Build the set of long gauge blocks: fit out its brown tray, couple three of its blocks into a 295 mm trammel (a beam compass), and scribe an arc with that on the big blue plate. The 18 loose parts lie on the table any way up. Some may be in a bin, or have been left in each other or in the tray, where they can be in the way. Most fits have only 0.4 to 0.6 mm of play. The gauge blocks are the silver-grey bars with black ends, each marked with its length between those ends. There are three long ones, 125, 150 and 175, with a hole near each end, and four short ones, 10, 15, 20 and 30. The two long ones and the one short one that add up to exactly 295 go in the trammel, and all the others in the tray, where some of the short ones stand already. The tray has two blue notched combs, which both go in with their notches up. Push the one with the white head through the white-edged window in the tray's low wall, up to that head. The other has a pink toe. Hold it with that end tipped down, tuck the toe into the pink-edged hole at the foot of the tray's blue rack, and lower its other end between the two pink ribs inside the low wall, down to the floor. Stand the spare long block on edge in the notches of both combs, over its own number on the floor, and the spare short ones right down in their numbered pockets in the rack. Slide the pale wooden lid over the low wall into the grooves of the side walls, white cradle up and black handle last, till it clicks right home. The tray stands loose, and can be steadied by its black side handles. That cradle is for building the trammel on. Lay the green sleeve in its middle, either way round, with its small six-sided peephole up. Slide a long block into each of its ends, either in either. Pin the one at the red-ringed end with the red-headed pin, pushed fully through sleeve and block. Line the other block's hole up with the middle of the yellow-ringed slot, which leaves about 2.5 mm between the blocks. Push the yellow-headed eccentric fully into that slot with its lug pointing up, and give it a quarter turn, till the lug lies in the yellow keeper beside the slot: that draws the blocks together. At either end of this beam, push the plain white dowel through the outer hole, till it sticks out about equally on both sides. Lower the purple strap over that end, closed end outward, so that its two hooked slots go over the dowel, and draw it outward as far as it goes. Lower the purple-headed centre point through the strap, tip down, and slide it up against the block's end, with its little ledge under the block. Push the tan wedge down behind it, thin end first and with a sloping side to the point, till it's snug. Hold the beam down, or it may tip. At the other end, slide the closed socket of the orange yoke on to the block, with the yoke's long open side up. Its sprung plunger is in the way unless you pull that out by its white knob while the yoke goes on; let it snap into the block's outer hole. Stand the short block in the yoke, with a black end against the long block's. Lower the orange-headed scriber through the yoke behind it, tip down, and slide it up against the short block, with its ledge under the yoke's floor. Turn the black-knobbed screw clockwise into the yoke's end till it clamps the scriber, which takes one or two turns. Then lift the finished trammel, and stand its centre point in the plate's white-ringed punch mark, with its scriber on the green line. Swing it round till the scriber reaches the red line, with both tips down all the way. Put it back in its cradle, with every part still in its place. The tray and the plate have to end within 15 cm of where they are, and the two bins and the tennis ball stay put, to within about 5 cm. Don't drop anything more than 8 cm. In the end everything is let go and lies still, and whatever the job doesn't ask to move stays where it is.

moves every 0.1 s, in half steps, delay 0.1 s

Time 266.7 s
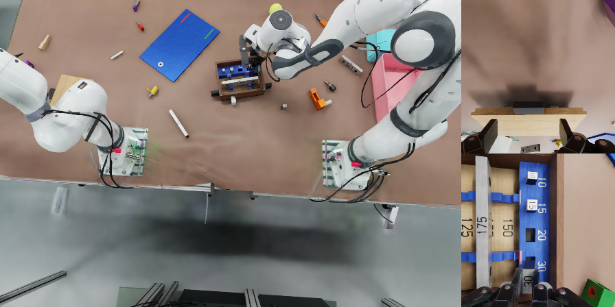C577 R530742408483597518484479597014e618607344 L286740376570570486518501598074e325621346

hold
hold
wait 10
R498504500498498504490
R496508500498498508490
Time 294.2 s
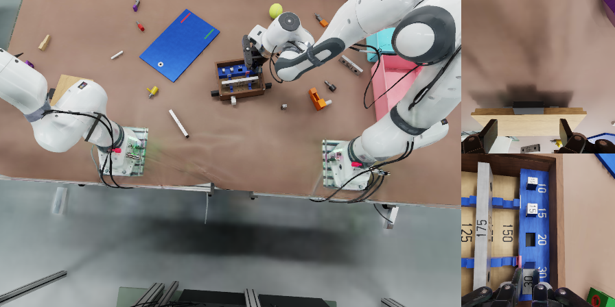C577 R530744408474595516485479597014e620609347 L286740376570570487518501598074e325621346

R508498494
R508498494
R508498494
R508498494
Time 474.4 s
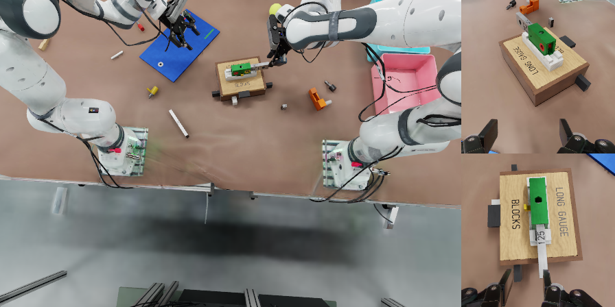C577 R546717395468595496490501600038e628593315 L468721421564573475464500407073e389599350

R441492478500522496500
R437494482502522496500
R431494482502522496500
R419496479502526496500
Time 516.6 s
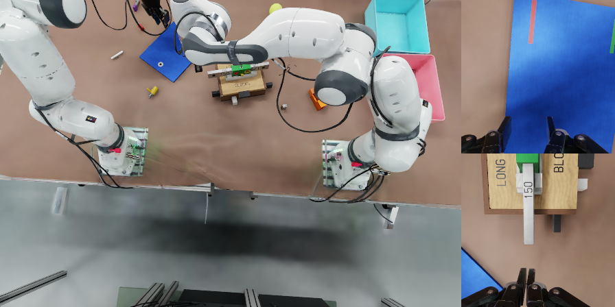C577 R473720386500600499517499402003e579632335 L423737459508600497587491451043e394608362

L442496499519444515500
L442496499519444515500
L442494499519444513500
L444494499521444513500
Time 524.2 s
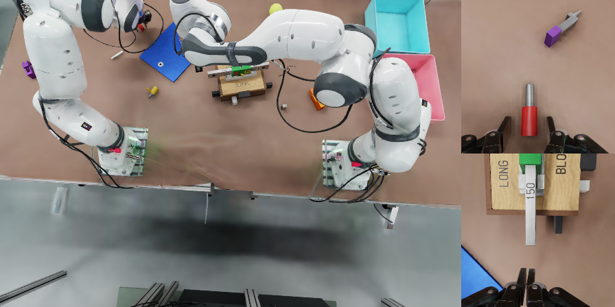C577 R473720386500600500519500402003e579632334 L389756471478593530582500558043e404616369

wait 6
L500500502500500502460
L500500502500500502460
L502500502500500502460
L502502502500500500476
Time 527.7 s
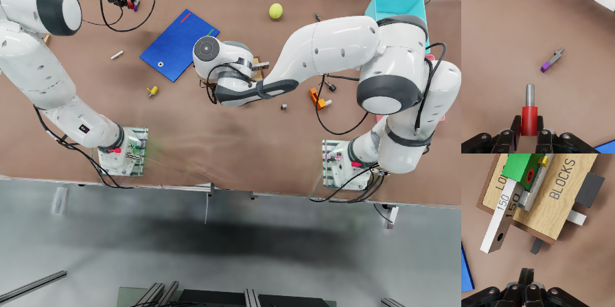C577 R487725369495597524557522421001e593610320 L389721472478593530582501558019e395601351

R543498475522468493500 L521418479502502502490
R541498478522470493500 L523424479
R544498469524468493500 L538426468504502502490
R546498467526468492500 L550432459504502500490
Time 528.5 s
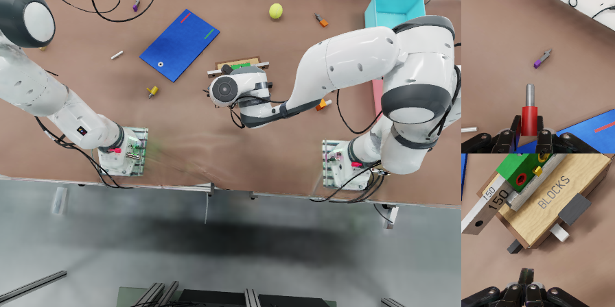C577 R498728358492592540580529447001e600604313 L399703465478593531584501554019e387595338

R537494476521476491500 L578490425504506498490
R537494476521476491500 L580490423506506498490
R535492476521476491500 L580492423506506498490
R527490486520482493500 L560492436504504498490
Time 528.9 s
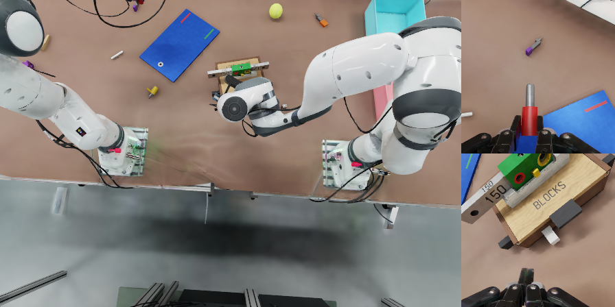C577 R503729352491588547587530462001e603602310 L410702457480592533586501551019e385594333

R529490486520484493500 L560492438504506498490
R529488488521482491500 L560492438506506500490
R533488486523480489500 L568494434506506500490
R527486490519484491500 L559494440506504500490
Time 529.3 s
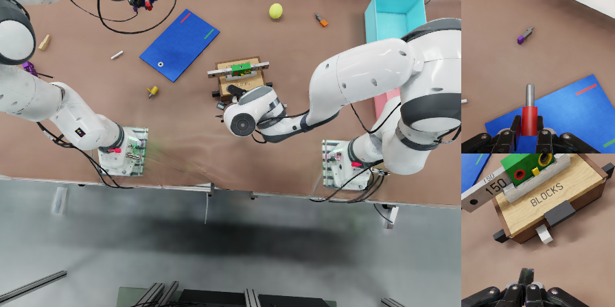C577 R507730347489585552592528474001e605600308 L420702449481592534588501548019e383593330

R527486488521486491500 L560494438504504500490
R527486488523484491500 L562492438506504500490
R529486484525482488500 L568492434506506500490
R523486487521486491500 L557492445506504500490
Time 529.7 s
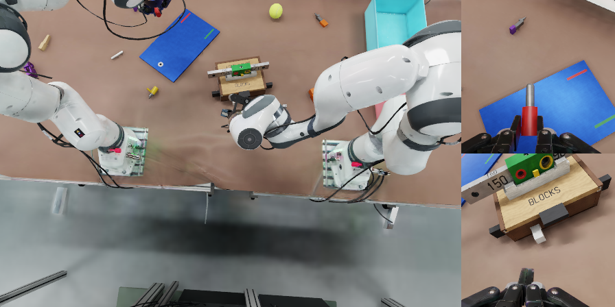C577 R511731343488581558596525485001e606599306 L430702441482592535589501545019e383592327

R525484484521484491500 L559492442506506500490
R525484484523484491500 L559492440506506500490
R527484482525482488500 L566492436506506500490
R521484487521486491500 L553492445506504500490
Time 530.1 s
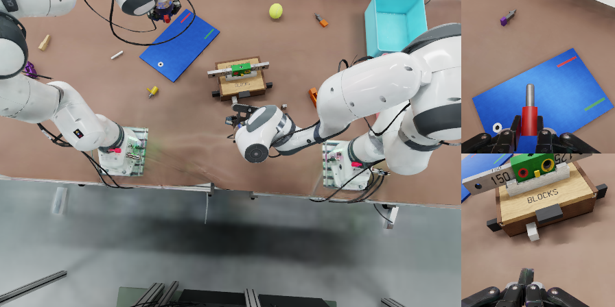C577 R516732339487577563598519496001e607599304 L440702434483592536591500541019e383592325

R521482485521484491500 L557492443506504500490
R521482485523484489500 L559492442506504500490
R525482480525482486500 L564494438506506500490
R517482485521486491500 L553494447506504500490
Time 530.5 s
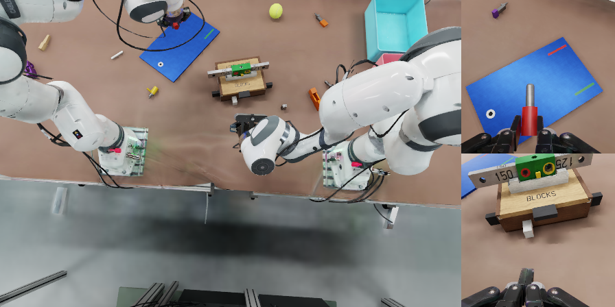C577 R520733335487572568599513506001e608598301 L450702426484591538592500538019e384592323

R517482483523484489500 L555494445506504500490
R517482485523482487500 L559492444506504500490
R521484481525480484500 L567492440508506500490
R515484485521484487500 L555492451506504500490
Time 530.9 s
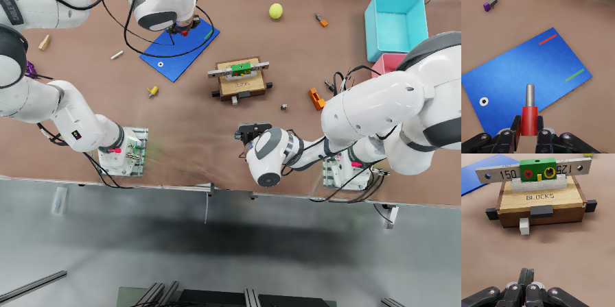C577 R524734330486567573599505514001e608598299 L459702418485591539594500535019e385592322

R504482494517488491500 L559492450508504500490
R494482504512494495500 L563492452508504500490
R489480513510496497500 L573490450508504500490
R487482515508496500500 L564490460506504502490
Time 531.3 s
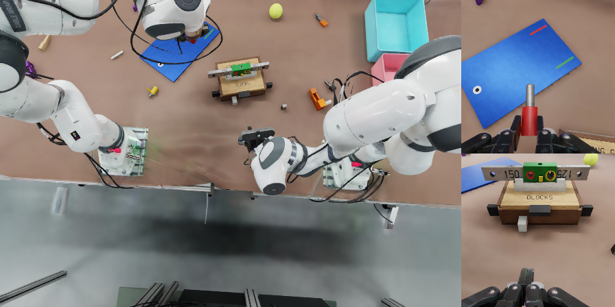C577 R527734327485564575598501519001e608598297 L467702410487590540595500532019e386592321

R487482515508496500500 L568492460506504502490
R487482513508498500500 L574496460506504502490
R489486511 L583502455506504502490
R488488507 L574506464506502502490
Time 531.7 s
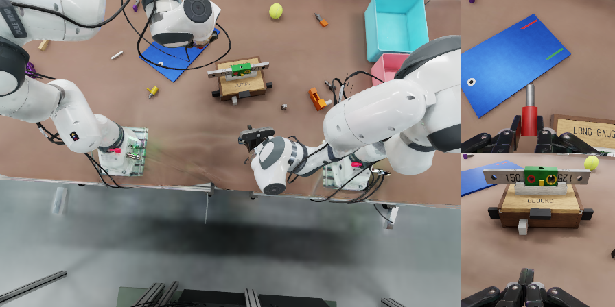C577 R527733328485562577598500520001e608598297 L476700402488590542596500528019e388592320

R488492503 L578506461506502502490
R490494501 L580506461506504502490
R494498500 L588504457506504502490
L576502465506504500490
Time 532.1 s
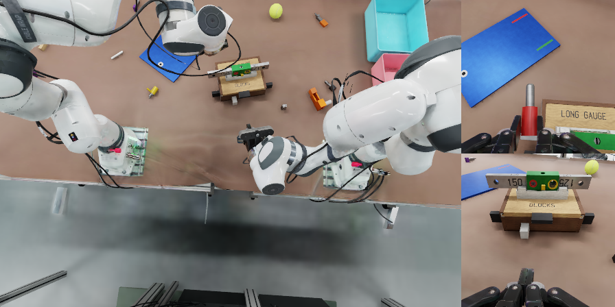C577 R526731329484561578598500520001e608598297 L485701394489589544597500525019e392593321

L578502461506504500490
L580504461506504502490
L587504455506504502490
L576504463506502502490
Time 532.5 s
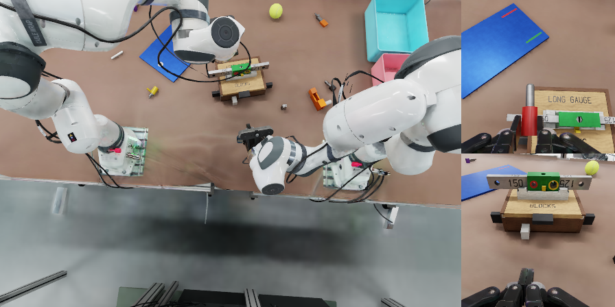C577 R525731329484561578598500520001e608598297 L495700387490589545598500522019e397594321

L580510461506502502490
L582518461508504502490
L584520459508504500490
L576546463506504500490
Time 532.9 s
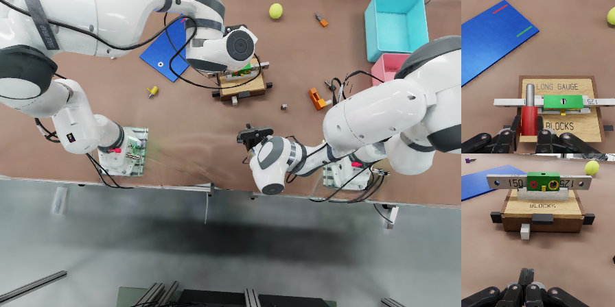C577 R525731329484561578598500520001e608598297 L504701380490588546598501519019e403595322

L564568470
L551572483
L540586494
L532588500
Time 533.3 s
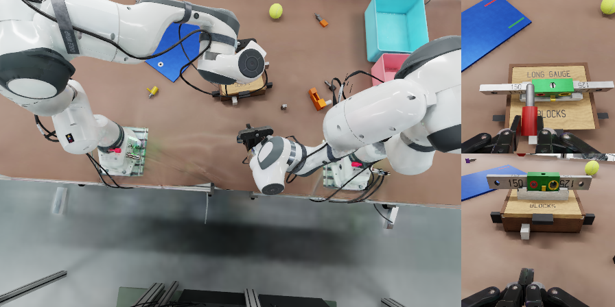C577 R525731329484561578598500520001e608598297 L510709375490588547598502517019e410598324

L526586502
L522574503
L520564503
L518552505504500496490
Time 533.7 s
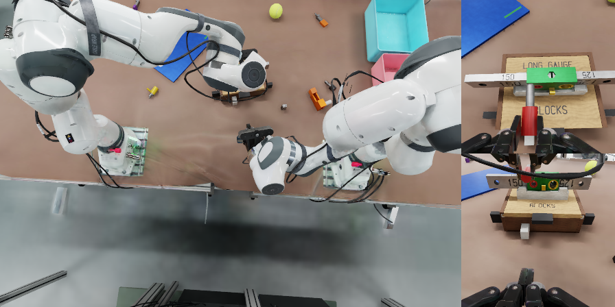C577 R526731329485561578598499520001e608599297 L512720375489587547598503518019e416601326

L516544505504500496490
L516538505504500494490
L516532503504500494490
L516530503504500494490
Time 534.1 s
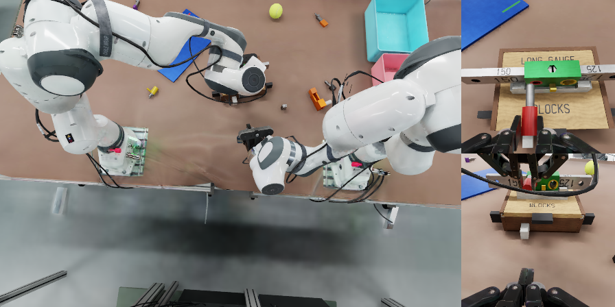C577 R526732329485561578598499520001e608599297 L512725375489587548598503518019e419603328

L514530501
L514530501
L514530501
L514524501
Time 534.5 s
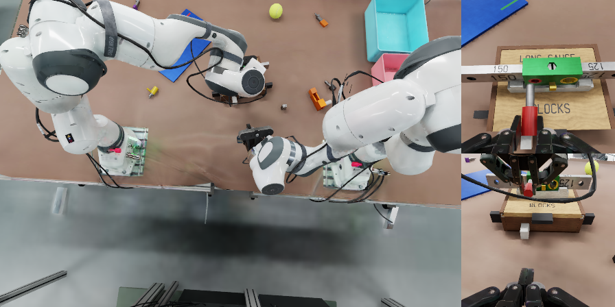C577 R526732329485561578598499520001e608599297 L512728375489587548598503518019e421604328

L514518501
L514514499
L514512501
L512510499
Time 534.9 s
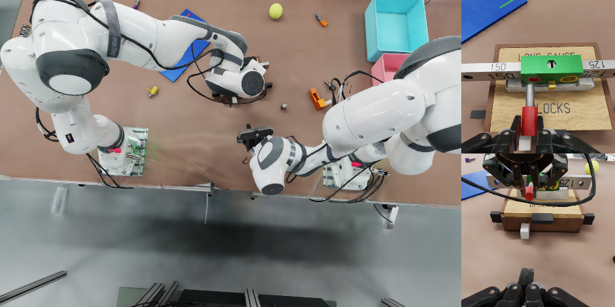C577 R526732329485561578598499520001e608599297 L513730375490587548598502518019e422604329

L508508498
L504504498
hold
hold
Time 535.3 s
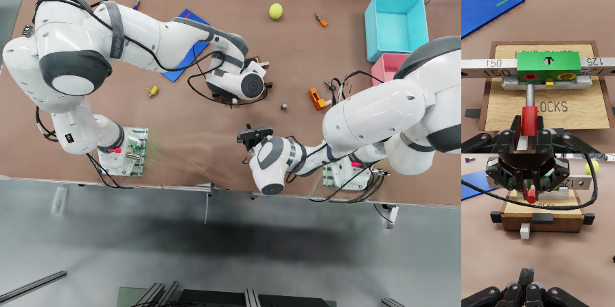C577 R526731329484561578598499520001e608599297 L514731375491587549598500518019e423605329

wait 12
L498500504
L496500508
L497502512502500502490
L495502516
L497502512
L496502508
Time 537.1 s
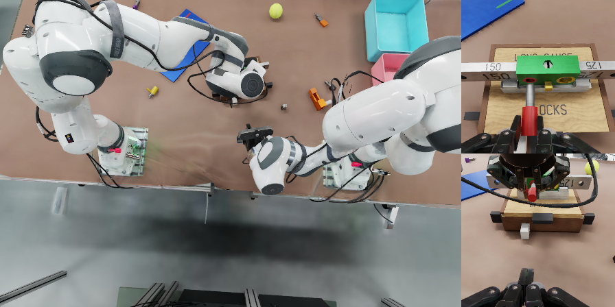C577 R526732329484561578598500520001e608599297 L514731376491586550598500518019e423605329

L498504504
L498504504
L498504504
L498504502
L498504502
L498504502
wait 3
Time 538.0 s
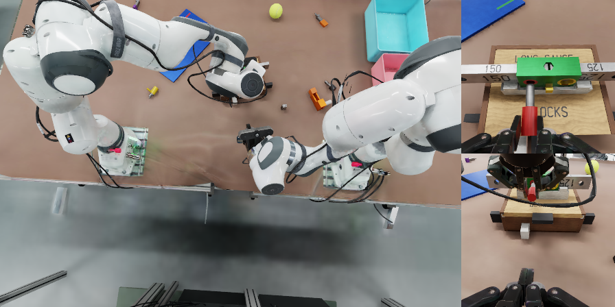C577 R526732329484561578598500520001e608599297 L513731377491586550598500518019e423605329

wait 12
L500500504
L500500506
L500500508
L499500510
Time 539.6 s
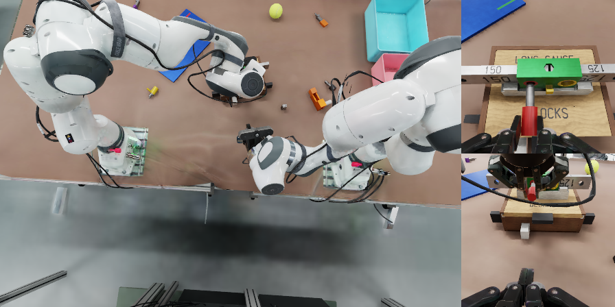C577 R526732329484561578598500520001e608599297 L513731378490586550598501518019e423605329

L499500510
L501500510
L501500510
L499502510500500500490
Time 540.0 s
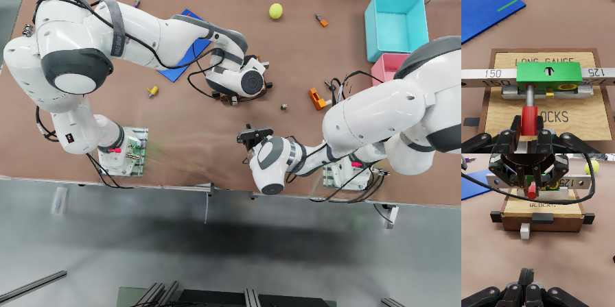C577 R526732329484561578598500520001e608599297 L513731379490586550598501518019e423605330

L498502508
L500502506
L500502504
hold
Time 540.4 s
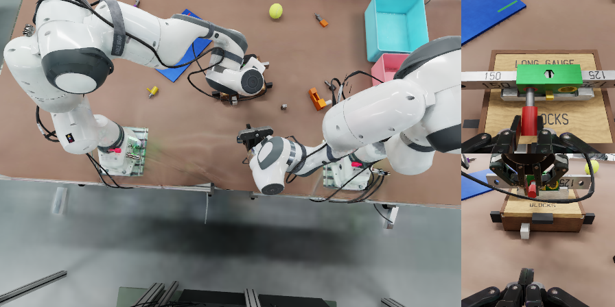C577 R526732329484561578598500520001e608599297 L513731380490586550598501519019e423605330

hold
L498502508
L499500514
L497500520
L495500524
L495502524
L495502522
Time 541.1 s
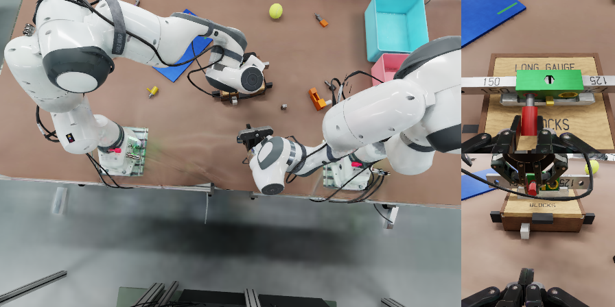C577 R526732329484561578598500520001e608599297 L513731382490586550598501519019e423605331

L497500520
L497500518
L497500516
L497502516
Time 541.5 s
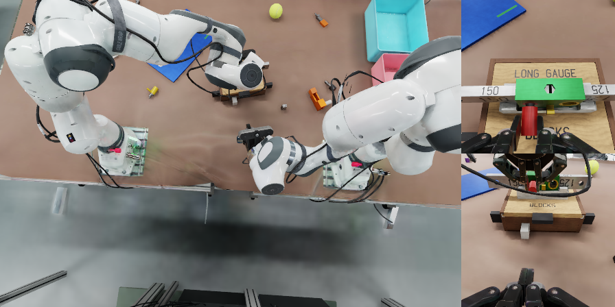C577 R526732329484561578598500520001e608599297 L512731385490586550598501519019e423605331

L497502514
L497502514
L499500512
L499500512
L498500506
L500502502
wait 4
L500500502502500500514
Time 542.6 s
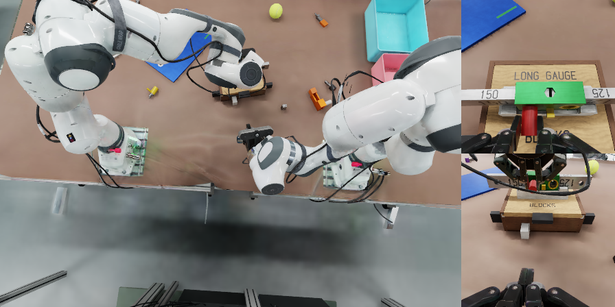C577 R526732329484561578598500520001e608599297 L512731386490586550598501519019e423605332

L500500502502500500514
L500500502502500500514
L500502500500500500506
hold
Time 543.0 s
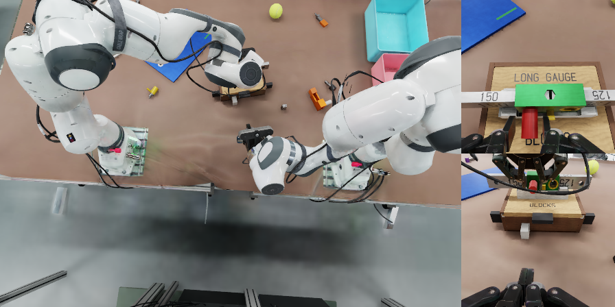C577 R526732329484561578598500520001e608599297 L512731387490586550598501518033e423605332

hold
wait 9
L501478486
L504454472
L492432462494500502506
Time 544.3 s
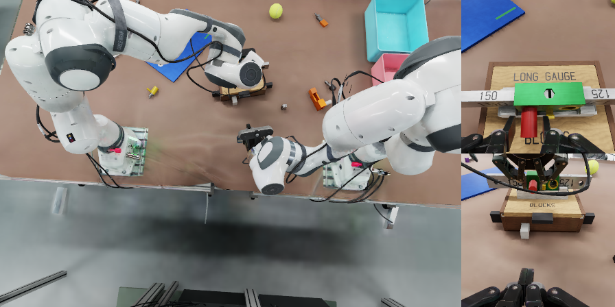C577 R526732329485561578598500520001e608599297 L512731386490586551598501518033e422605331

L473412458488502507506
L438414470477506513506
L409424487467510518500
L408446497469510516500
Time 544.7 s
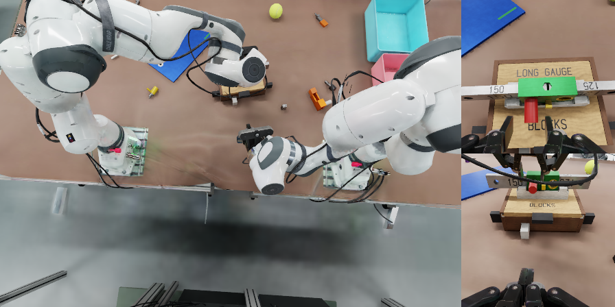C577 R526732329485561578598500520001e608599297 L512723382488588546599505516039e419603329

L394466504467512516500
L386478499463514516500
L401484488467512514500
L399484488465512514500
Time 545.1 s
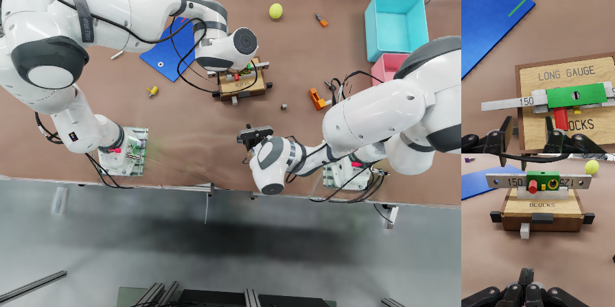C577 R526732329485561578598500520001e608599297 L500719385483593532599515508040e411599329

L395482488463514514500
L411484485467512512500
L405482490465514510500
L399484490461514510500
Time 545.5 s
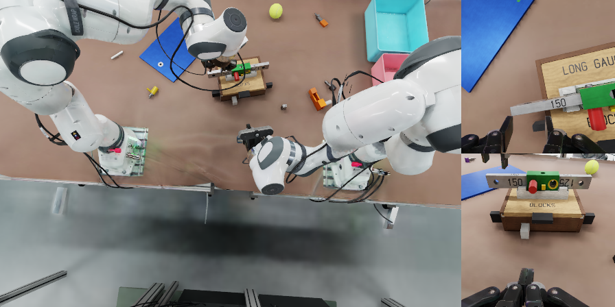C577 R526732329485561578598500520001e608599297 L488719387478596518597522499040e407597330

L411484487464512508500
L405484490462512508500
L401482488460514506500
L417482483464512504500
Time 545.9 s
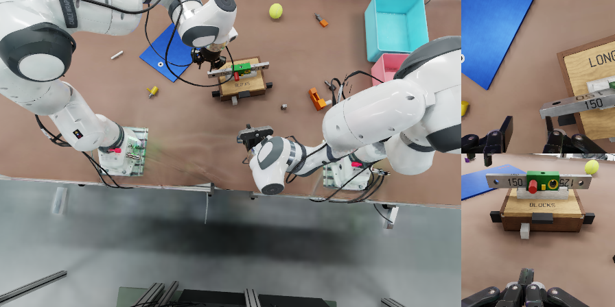C577 R526732329485561578598500520001e608599297 L476719389473596503596527488040e405597331

L413482487462512504500
L407482486458514504500
L421482483464512502500
L419480487460512502500
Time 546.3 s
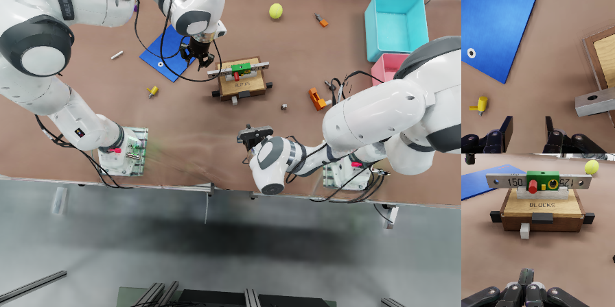C577 R526732329485561578598500520001e608599297 L464719390468594489593529477040e403597333

L417480489458512501500
L433482486462510500500
L431486492460510498500
L430492494456512499500
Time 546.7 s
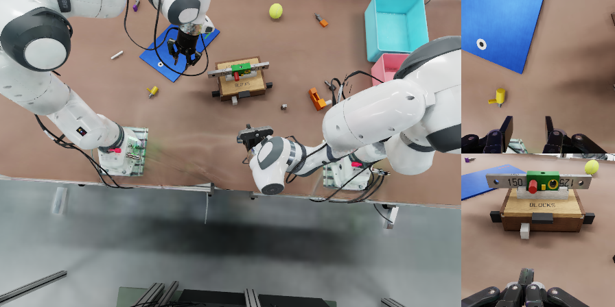C577 R526732329485561578598500520001e608599297 L451718391464590476591527467040e401597336

L447496493462510498500
L446510497460508498500
L444522497458508499500
L458520495462506498500
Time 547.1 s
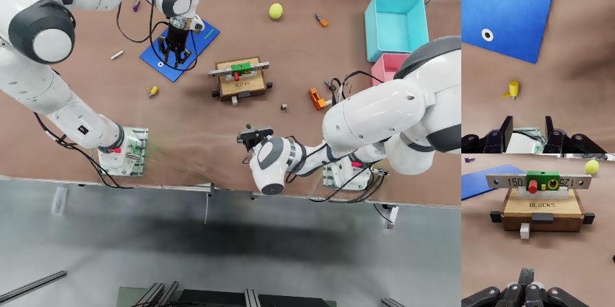C577 R526732329485561578598500520001e608599297 L440720392461585464588522458040e401598340

L458532497462506496500
L458542497462506496500
L464538494466504496500
L466550496468504496500
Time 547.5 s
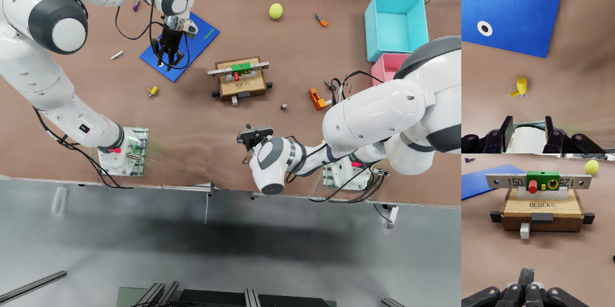C577 R526732329485561578598500520001e608599297 L431726394458578453586516451040e404602347

L466558496468504496500
L468560498470504496500
L480542497476502495500
L486538499480502495500
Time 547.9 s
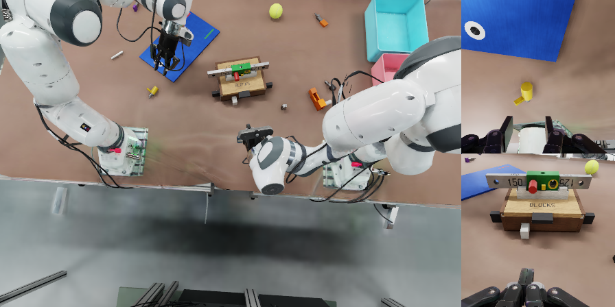C577 R526732329485561578598500520001e608599297 L424736394457571444584510447040e407607356

L490530499484502495500
L492526498486502495500
L492522498486500495500
L492520500488500495500
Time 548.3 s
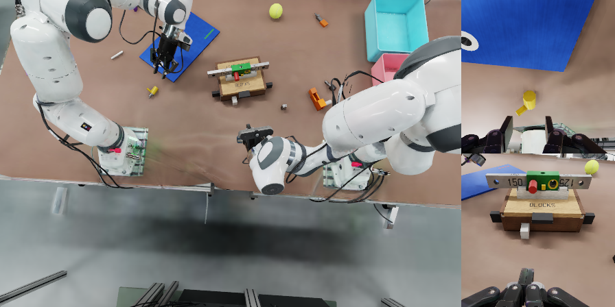C577 R526732329485561578598500520001e608599297 L422742394456567440584507446040e409612361

L494516500490500495500
L496514500490500495500
L498512500492502494500
L498510500492502494500
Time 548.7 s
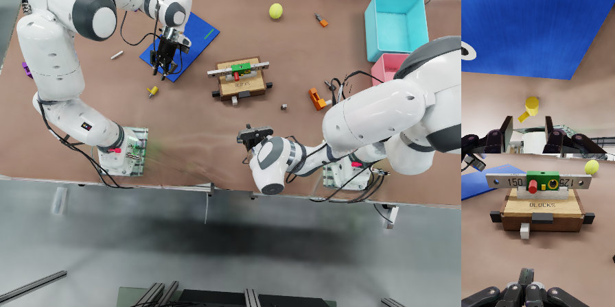C577 R526732329485561578598500520001e608599297 L420746394456565438584505446040e410615364

L498510500492502494500
L498506500492502494500
L500502500494500494500
L500498500496500494500
